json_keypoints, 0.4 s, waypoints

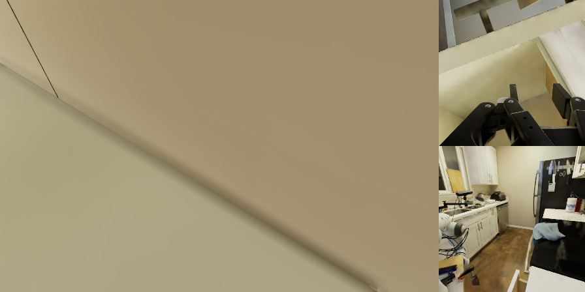R 441 186 -343, 4 100 7, 33 -8 94, 44. Camera -106 -1218 1119, 20 72 -66, 96 -26 0
{"arm": {"points": [436.1, 66.3, -352.1, 430.4, 188.5, -373.4, 451.8, 183.2, -313.2]}}

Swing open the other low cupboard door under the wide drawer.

{"arm": {"points": [461.8, 44.3, -349.2, 453.5, 166.8, -385.0, 493.8, 160.5, -306.6]}}
